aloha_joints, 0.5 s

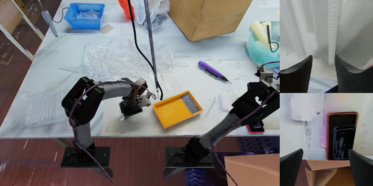R joints -58 117 106 -69 -17 -58, 233 -593 123, 33 2 -94, 1 -100 -2, 81. L joints -42 105 64 -49 0 25, 215 76 17, -1 1 -100, -92 -39 1, 40. Camera -173 -2 838, 54 0 -84, 0 -100 0
[-0.733, 1.836, 1.113, -0.861, 0.000, 0.432, 0.46, -1.020, 2.048, 1.852, -1.213, -0.296, -1.008, 0.93]

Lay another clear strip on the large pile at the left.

[-0.722, 1.793, 1.184, -0.979, 0.000, 0.398, 0.00, -1.020, 2.048, 1.852, -1.213, -0.296, -1.008, 0.94]
